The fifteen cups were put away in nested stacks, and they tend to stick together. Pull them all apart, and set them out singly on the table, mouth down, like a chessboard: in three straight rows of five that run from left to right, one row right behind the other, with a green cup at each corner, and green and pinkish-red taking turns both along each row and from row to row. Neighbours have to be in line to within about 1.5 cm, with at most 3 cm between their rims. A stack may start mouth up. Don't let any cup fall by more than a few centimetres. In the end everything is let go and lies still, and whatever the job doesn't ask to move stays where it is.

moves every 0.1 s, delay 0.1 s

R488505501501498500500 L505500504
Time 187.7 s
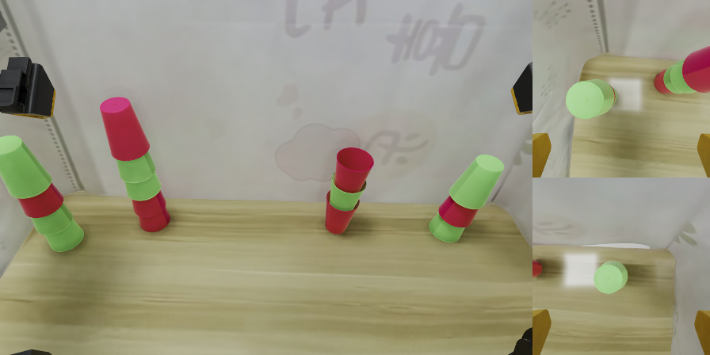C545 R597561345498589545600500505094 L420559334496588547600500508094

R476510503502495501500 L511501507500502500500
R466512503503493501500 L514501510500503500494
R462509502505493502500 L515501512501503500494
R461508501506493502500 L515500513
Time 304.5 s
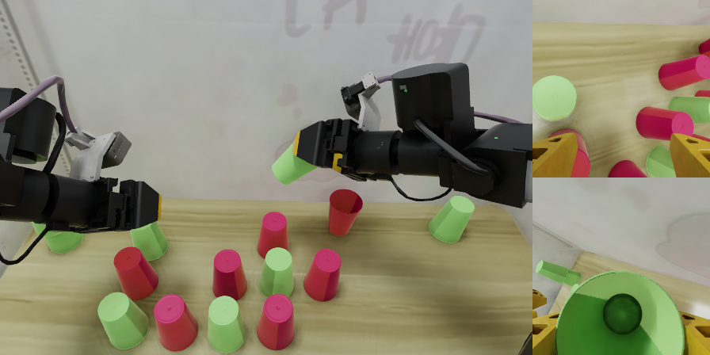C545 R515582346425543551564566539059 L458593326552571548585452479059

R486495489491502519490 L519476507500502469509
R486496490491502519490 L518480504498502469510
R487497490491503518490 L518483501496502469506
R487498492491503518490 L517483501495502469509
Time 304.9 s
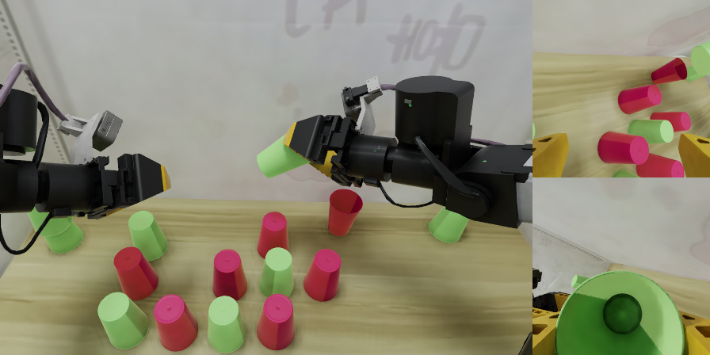C545 R510578344419527551549580535059 L463586331568551552570433475073

R487501493490503517490 L516483500494502469507
R487504496490504516490 L515483500494502469509
R487507497489505515490 L514484499492502469506
R488507498489505515490 L514485498490503469506
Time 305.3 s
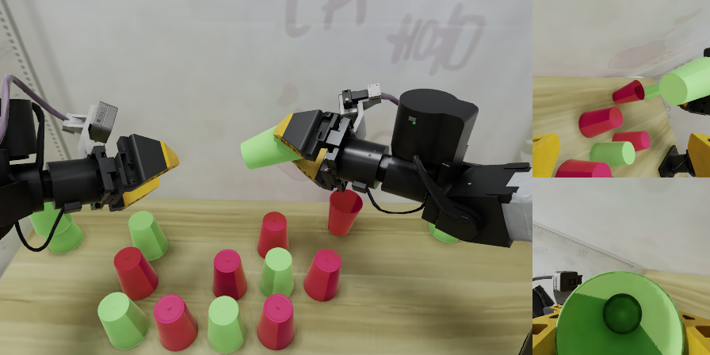C545 R505574341415512551531590530059 L467580335580527554548418469084

R488506499489506516490 L515487497488504470500
R487505499490506516490 L516490498485504470500
R487506499490506515490 L517495500482505471500
R493509501491505509490 L512502501481504478500
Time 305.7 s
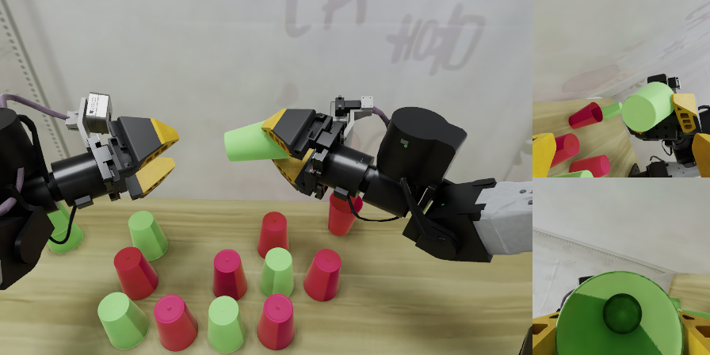C545 R500571339415497553512596525059 L471572336585499552523411461087

R496510503492505506490 L510506504480502484500
R497508503494504505490 L509503505486501489500
R495507501495504505490 L509499506492500492500
R495508501496503504490 L507500507493499494500
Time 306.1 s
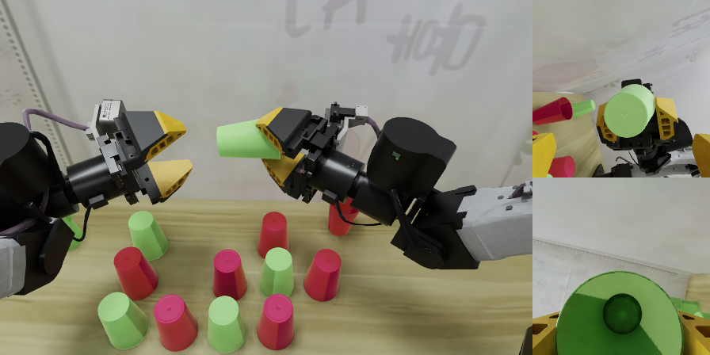C545 R498570339417494555506598519059 L475572336587493549508404472087

R496507501497503503490 L506500506495498495500
R497507501497503502490 L506499506496498495500
R496506501497503503490 L506499507497498496500
R496505501497502503490 L505501507496499496500
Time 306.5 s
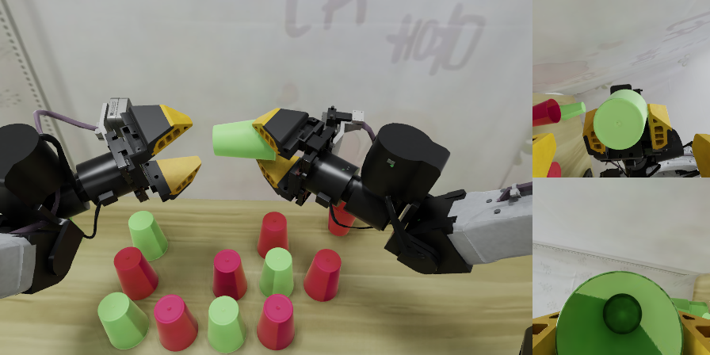C545 R497570339418491557501599517059 L478570337586489550503404474087

R497506502498502501490 L502502506497499498500
R498505501 L500502505
R499504501 L500502504
R499504501 L500502503
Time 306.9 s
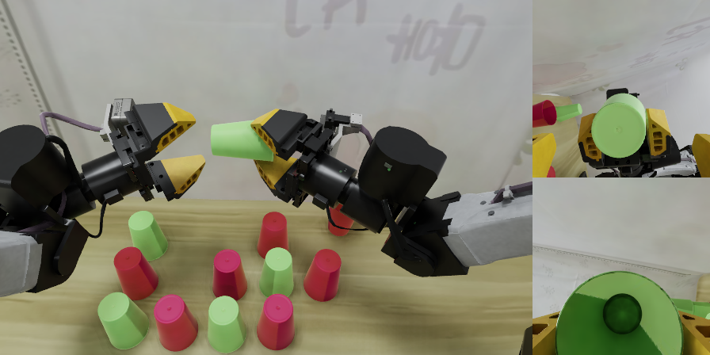C545 R496571339419491557501599516059 L478570337586489550502403475087

R499504501 L500502503
R499505501 L500501503
R499505501 L501501502
R499504501 L500499502
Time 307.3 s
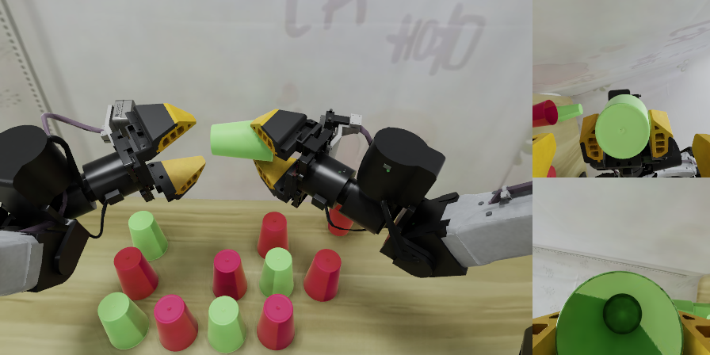C545 R496571339419491558501599516059 L478571338585490551502403477087

L500498501
L500497501
L500497501
L500497501
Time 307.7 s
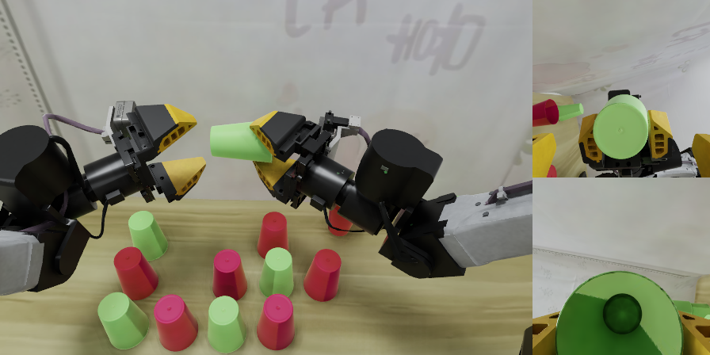C545 R496572339419491558501599516059 L478572338585490551502403477087

L500496500
L500496500
L508498503
L515499505
L517501507
L514501506
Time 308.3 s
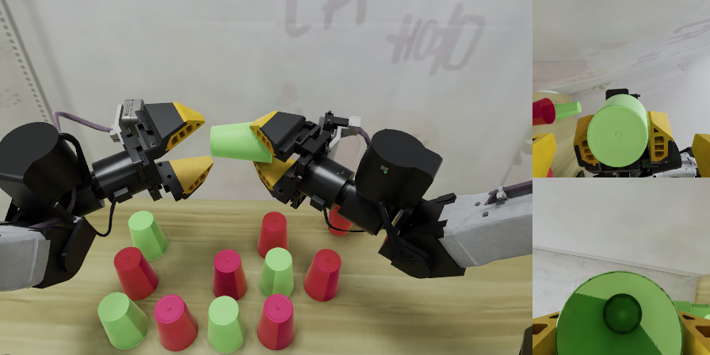C545 R496572339419491558501599516059 L483572339586490549501402478087

L511499505502497500500
L509499504503497500500
L507499504503498501500
L506499504503498501500
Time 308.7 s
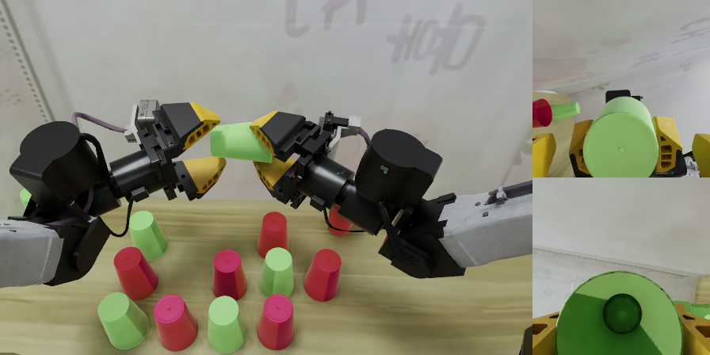C545 R496572339419491558501599516059 L486572339586490550501402478087

L507498503503498501500
L508500502
L506500502
L503500502501499501474
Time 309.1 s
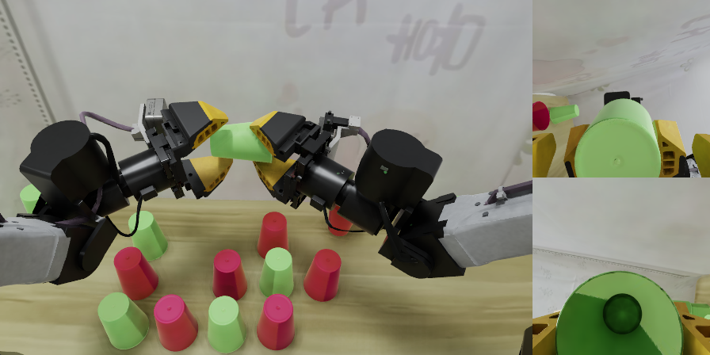C545 R496572339419491558501599516059 L489572340586489551501403477081

L501500502501499501474
L501500501501499501488
hold
hold
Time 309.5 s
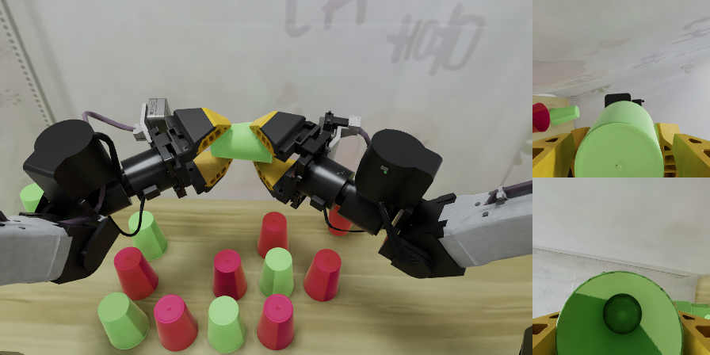C545 R496572339419491558501599516059 L489572340585490551502403478062

hold
L500499500502500500475
L500500500501500500475
L500500500501500500488
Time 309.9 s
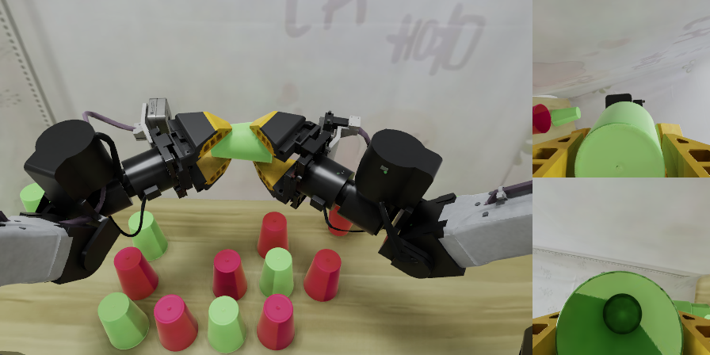C545 R496572339419491558501599516059 L489572340585490551503403477046

L500500500501500500491
L500500500500500500491
L500500500500500500492
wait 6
R500500500500500500524
R500500500500500500524
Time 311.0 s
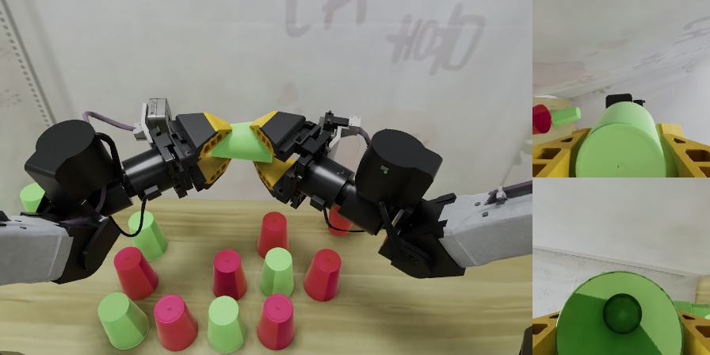C545 R496572340419491558501599516067 L489572340585490551503403477046

R500500500500500500515
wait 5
R506500500 L494500499
R512500500 L488500499
R520503502 L479499491500498500490
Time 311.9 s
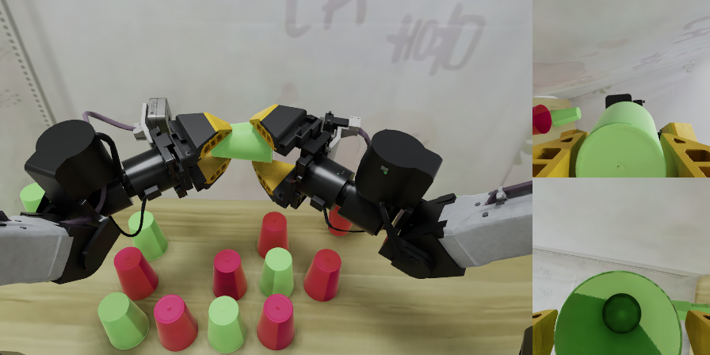C545 R497573339419493558502599515082 L488572341585490552503403476046

R526500502 L471499484500495500490
R528500504502499499500 L472500475502493506490
R527506505502499495500 L476500472505493512490
R522506503504496492500 L481502473509494519490
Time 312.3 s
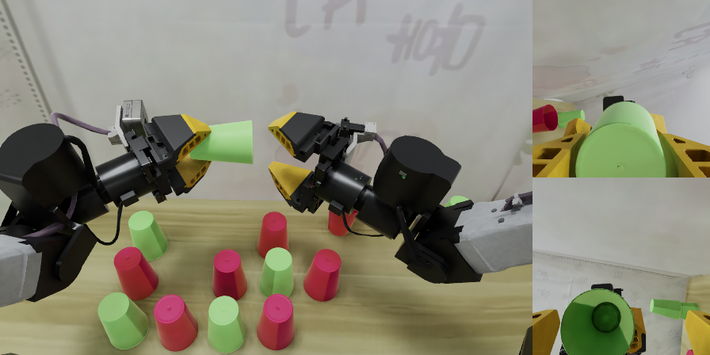C545 R505576341419495559504599514082 L481570335582495557509403478046

R520507501507494489500 L483502477513494522490
R517507500509493486500 L485500482515496524490
R514506498510492484500 L485492485518497525490
R512504497511492484500 L486490487519498526490
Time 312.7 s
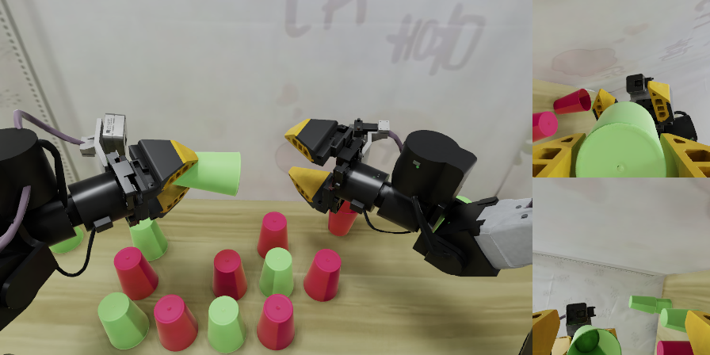C545 R511583343417508555520597516082 L476574326579514560535410475046

R512502498512491485500 L486493487519500526490
R511500500513492485500 L487498490519501526490
R510498501514492486500 L488502491518503526490
R509493502515491486500 L489505493516505526490
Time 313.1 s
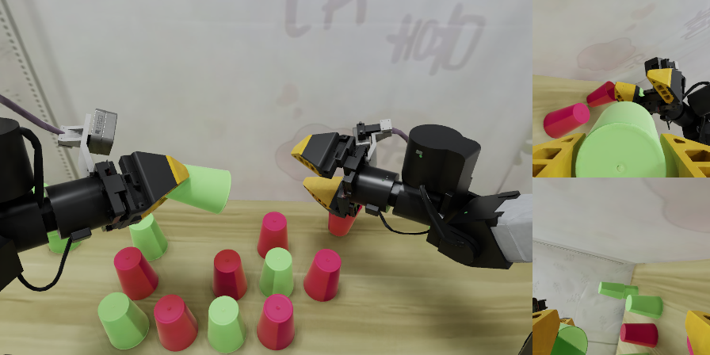C545 R515590342416522549536591521082 L473576321576529559556425465046

R508489503515491487500 L490506494516506526490
R507486504516491487500 L491506496516508526490
R507486505516491487500 L492509497515510525490
R508487506516492487500 L494511499513512524490
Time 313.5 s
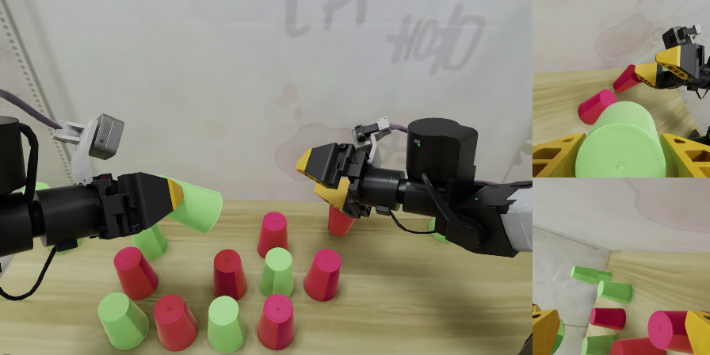C545 R518594342417533544548583528082 L472578318572540556568443453046

R508487507517492487500 L494514499511513524490
R508487507517492487500 L495514500511514523490
R508487508517492487500 L496513500511515522490
R508487508516491487505 L497513500511517521490
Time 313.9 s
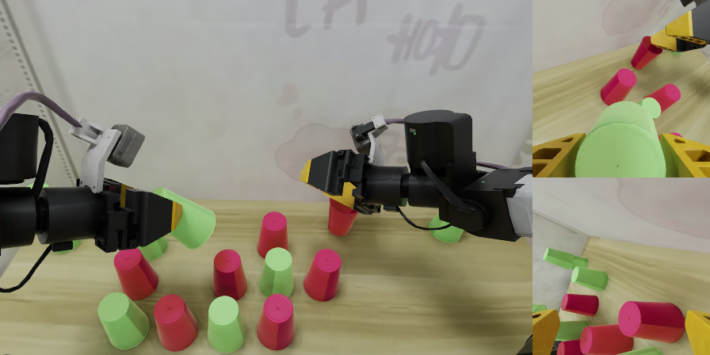C545 R521598343420545541559572537082 L471584318568554550572463441046

R508488509516491487505 L497513500510519520490
R508489509516492487500 L499513500509521519490
R509492510515492486500 L500513499509522518490
R510495511514493485500 L500514499509522517490
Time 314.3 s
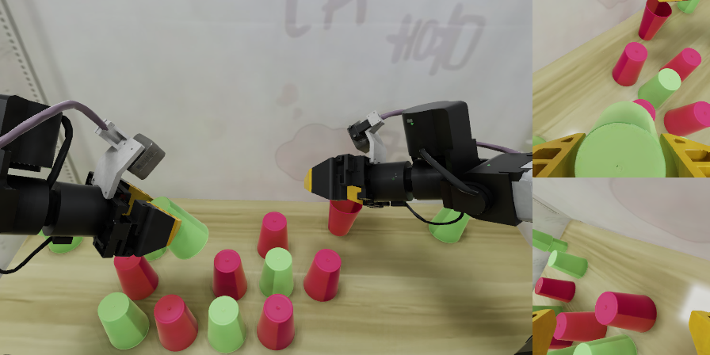C545 R524600342424554537565559547087 L470589318564566539565480427046

R511496513515493485500 L500514498508523516490
R511498514514494484506 L500514498507524515490
R512500514514494483506 L501513499507525514490
R512500515514495483500 L501515499507526512490
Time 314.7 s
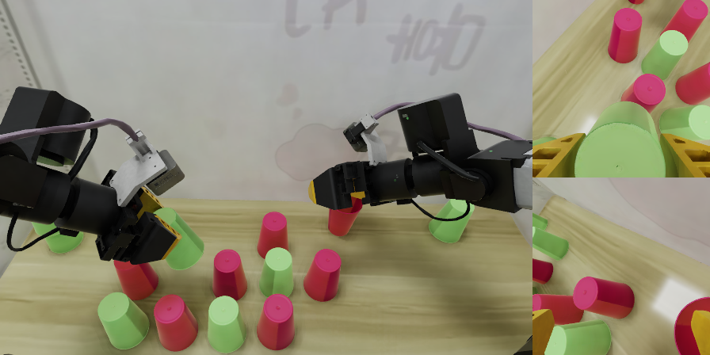C545 R527602343431563535569544557092 L470595318560575527549492413046

R513501516514495483500 L500515498506526511490
R514503516513495483500 L500516497505526510490
R514503515512494483500 L501516497505527509490
R515504515512494483500 L501518498504527508490
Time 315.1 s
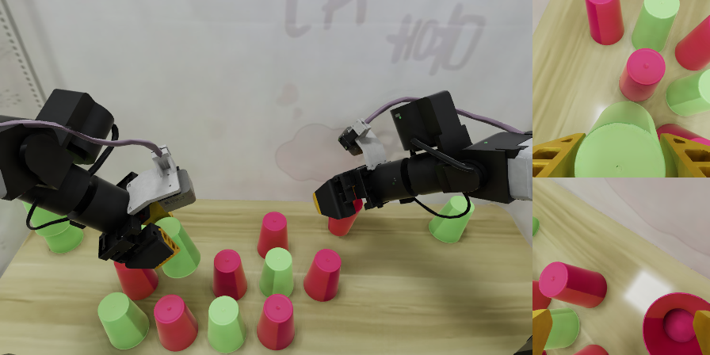C545 R531607344440571536572527564092 L470601317555582514526499403046

R516504516512495483500 L501520497504527506490
R514502515511496485500 L501523497503519504490
R512499514509497489500 L501523497502512501490
R509496513508498492500 L501523495500506500490
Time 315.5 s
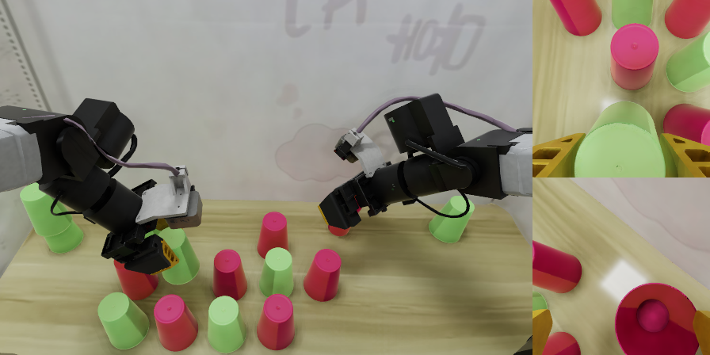C545 R534611346449577538570512570092 L470607319552585507505505400046

R507494512507498494500 L500525489496503500490
R506494511505499495500 L499523488495501499490
R506494510504500496500 L500520489495501499490
R505494510504500496500 L500518488495500499490
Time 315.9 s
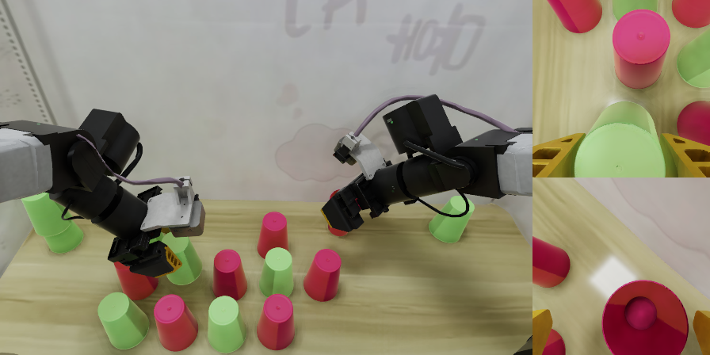C545 R535612346451578539569507572092 L470612319552585507502506400046

R505494510504500497500 L500517489495500499490
R505494510504500497500 L500517488495500499490
R505493510504500497500 L500517489495500499490
R504493509504500498500 L500515488494500499490
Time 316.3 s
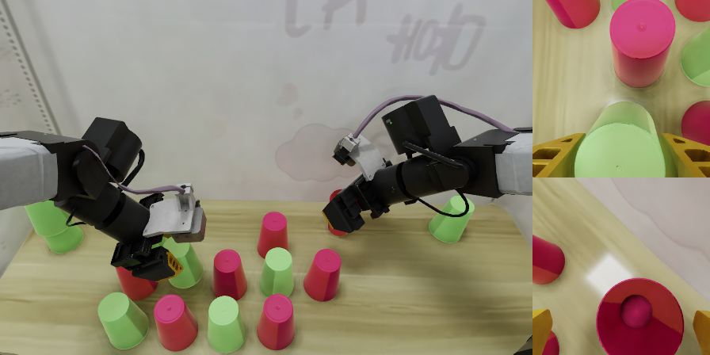C545 R536612347453579540568504573092 L470615319552585507502507400046

R504493509504501498500 L500512488494500499490
R503493509503501499500 L500510488495500499490
R503492509503501499500 L500509489495500499490
R502493507 L500508489495500499490
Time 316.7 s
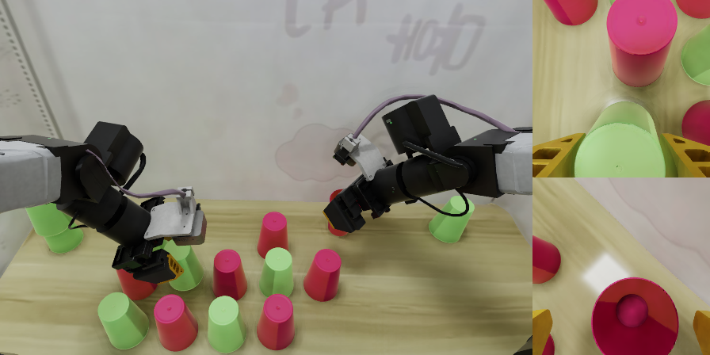C545 R537611348454578541569502573092 L470617318552585505502505400046

R501495504 L500505491496500499490
R501498502 L501503494497500498490
R500498501 L501501496
L501500497
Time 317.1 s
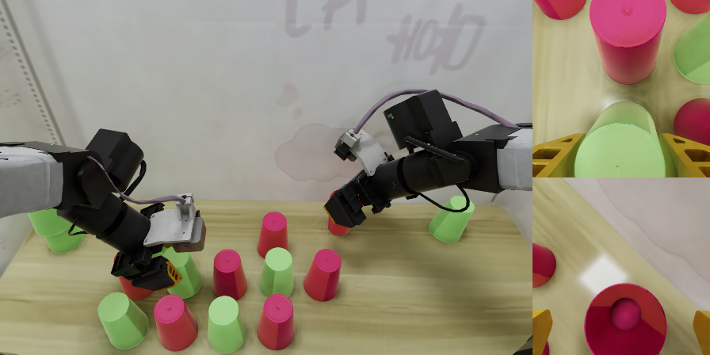C545 R537610349454578542569501573092 L470618317552585504502503400046

hold
hold
hold
hold
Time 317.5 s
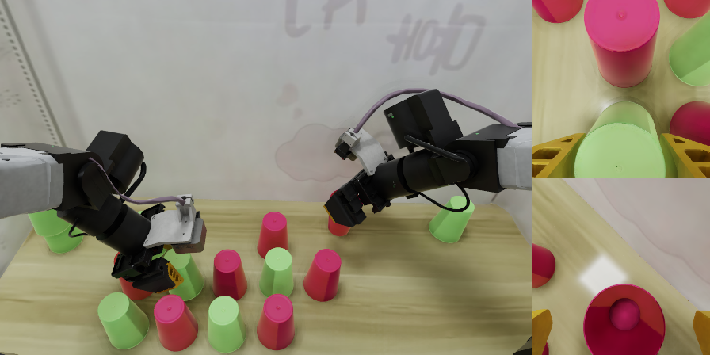C545 R537611349454578542569501573092 L470618316553585503502502400046

hold
R501511499 L500500500500500500514
R502522499 L500500501500500501508
R503533497 L500495505502500500500
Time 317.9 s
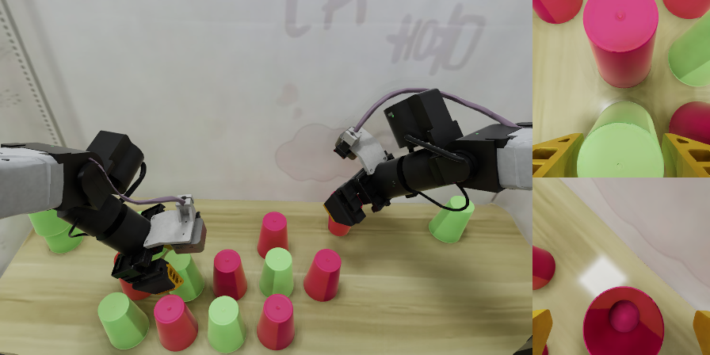C545 R536610351453575545569500572092 L470618316553585502502502400056

R506543491495500498500 L501490509504500500500
R506534490495500497500 L502480511504500500500
R505521492496500498500 L502471512505500499500
R505513493 L505462516507500499500
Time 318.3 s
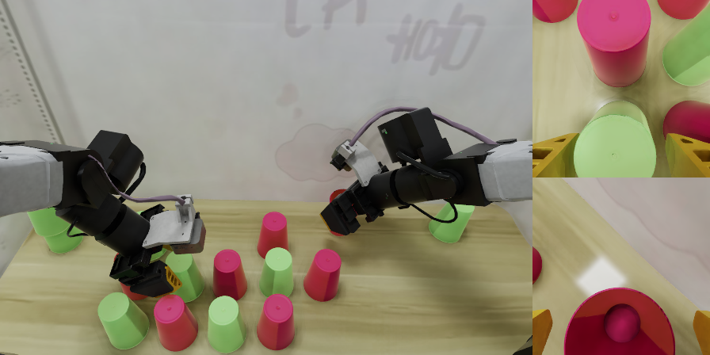C545 R537618350454577544569501572092 L470616316553585500502499400054

R504512494 L506458516508500499500
R504512493 L511459517507494499500
R505512493 L515462517506487499500
R504510494498500499479 L516469515504481499500
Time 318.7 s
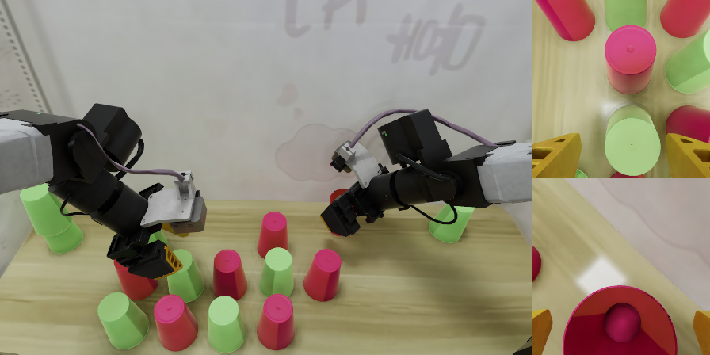C545 R537619349454578543569501572092 L473607318554584504504502400054

R502506497499500499479 L514473516502476499500
R501503499500500500466 L511476517501473499500
R500501500500500500475 L510478516501471500500
R500501499500500500488 L510478516501470500508
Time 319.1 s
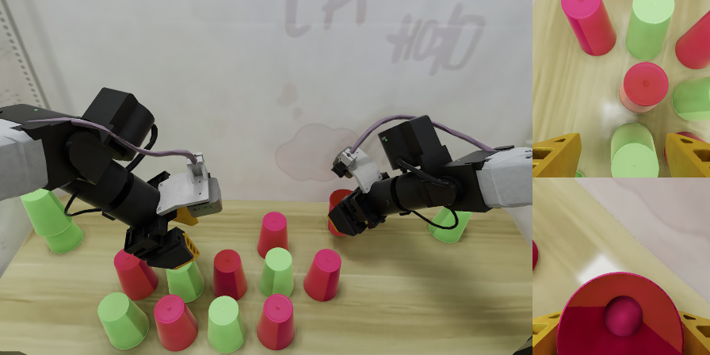C545 R538620349454578543569501572059 L477602320553584515524502403054

R500501499500500500489 L509479516501469499508
R498489504502500501489 L508480516501469499509
R496479508503500501490 L507481516501470499505
R495476509504500502490 L505482515502476499500
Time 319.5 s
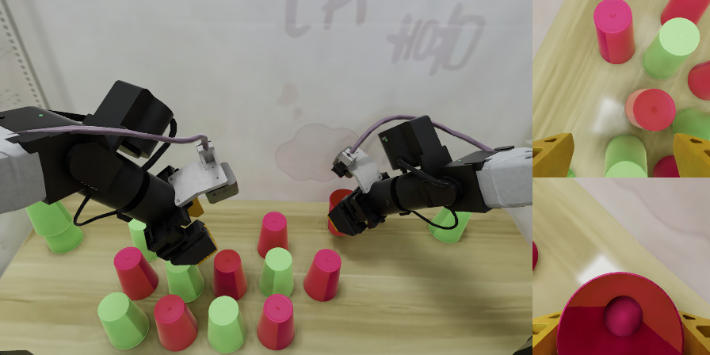C545 R538620349455579542569501572059 L481601322546585525549499413065

R494469510504500502490 L504480516504478499500
R494464509505500503490 L505478517505480498500
R494460510506500504490 L506477517506482498500
R494461509507500504490 L505478516506484498500
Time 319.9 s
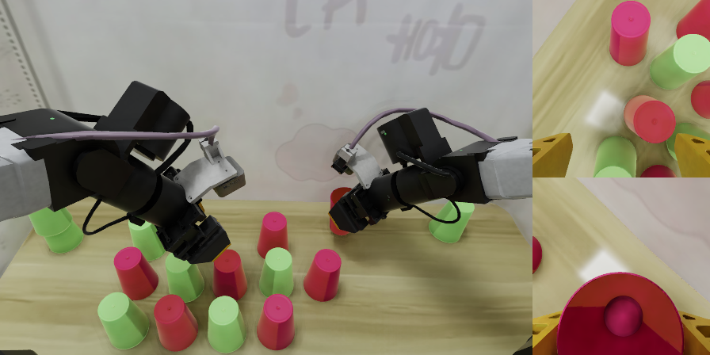C545 R538617349456580541569502572059 L483600323542586530560498420065

R494466509506500504490 L505479515506487498500
R496471506505500503490 L506479515506487498500
R497474504504500502490 L507479516506486498500
R498474503504500502490 L508479516505485498500
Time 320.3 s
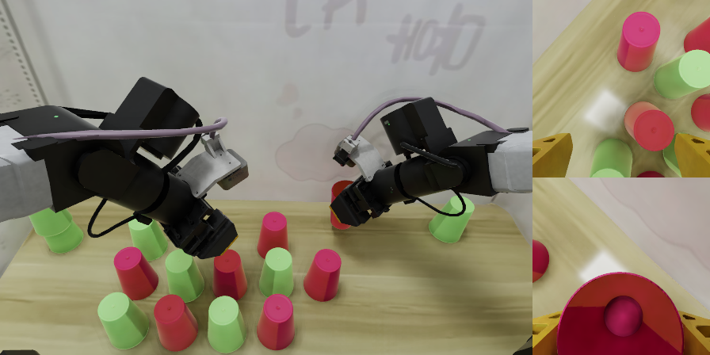C545 R538614348456580540569502572059 L484598324539585534567499426065

R498473503504500502490 L508481516505485498500
R497473504504500502490 L508481516505486499500
R496474506505500503490 L505483514505489499500
R495476507506500503490 L503483514506491499500
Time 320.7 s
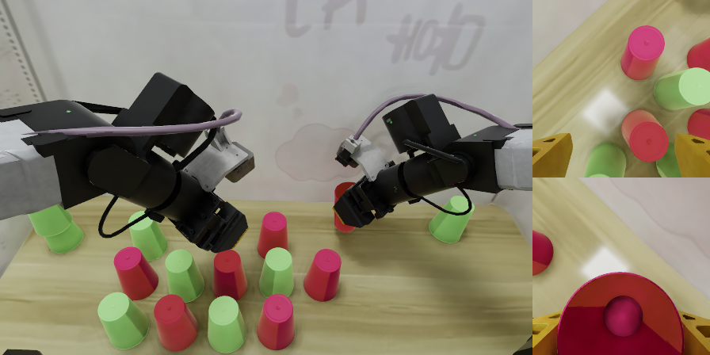C545 R539613347457582539569502572059 L486596325536586537574498432065

R495477507505500503490 L501485512505493499500
R495478507505500503490 L502485511506495499500
R495477507505499503490 L503485510506496499500
R496481506505499503490 L503485510505496499500
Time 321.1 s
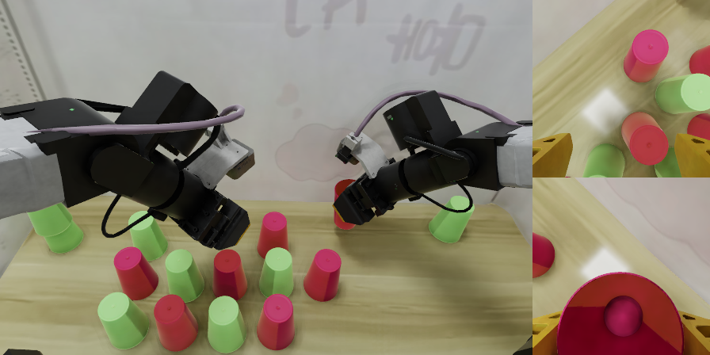C545 R538610348456580540569502572059 L486596326535585539576499435065

R498489503503500502490 L502487509504497499500
R499497500 L501492506503498499500
L500498503
hold
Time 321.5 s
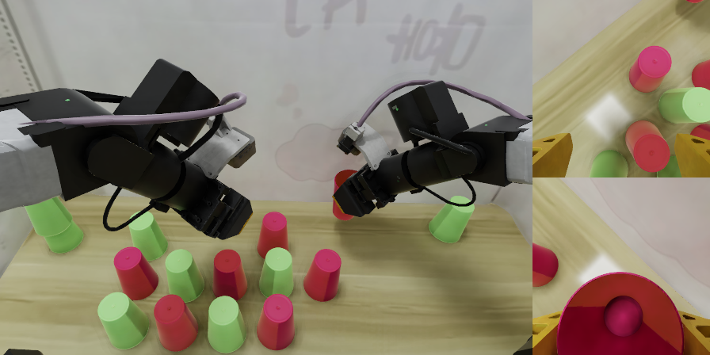C545 R538608349455578542569501572059 L487593328535583543577500437065

hold
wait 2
R496491499499500502490 L499499500497498493500
R492481498498501505490 L497498502494496487500
R486477497496504511490 L495498501492494481500
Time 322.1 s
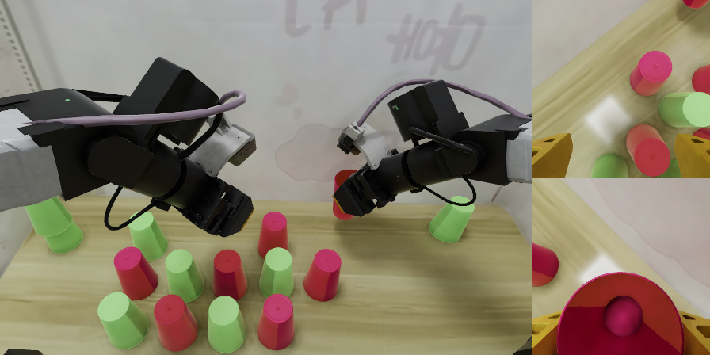C545 R538606349455579542569501572059 L487592330537582544579497438065

R480478495494506518490 L494500498490494479500
R476485491491506522490 L495502493488495477506
R474488489489506524490 L496502492487495477506
R475494486486505524490 L497503491487496476507
